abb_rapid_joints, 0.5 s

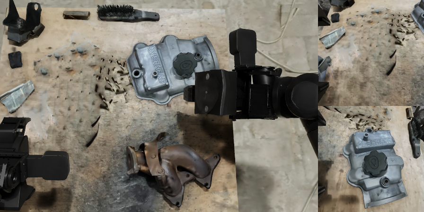R joints -41 -25 49 -75 -98 65 -27, 470 -32 133, 13 50 -86, 34 -84 -43, 88. L joints 40 57 -20 -148 -61 67 -54, 261 324 148, 46 13 -88, -86 -19 -48, 88. Camera 183 -5 972, 27 7 -96, 26 -97 0
T_ROB_R: MoveAbsJ [-41.4,-25.4,49.3,-75.5,-97.9,64.9,-27.3], vmax, fine, tool0;
T_ROB_R: g_MoveTo 87.9;
T_ROB_L: MoveAbsJ [40.4,56.9,-19.6,-147.6,-60.8,67.5,-54.2], vmax, fine, tool0;
T_ROB_L: g_MoveTo 87.7;

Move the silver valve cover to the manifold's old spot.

T_ROB_R: MoveAbsJ [-26.5,-18.7,40.8,-87.0,-96.9,37.0,-52.7], vmax, fine, tool0;
T_ROB_R: g_MoveTo 88.3;
T_ROB_L: MoveAbsJ [47.3,58.5,-10.0,-148.8,-54.2,64.7,-51.0], vmax, fine, tool0;
T_ROB_L: g_MoveTo 88.1;
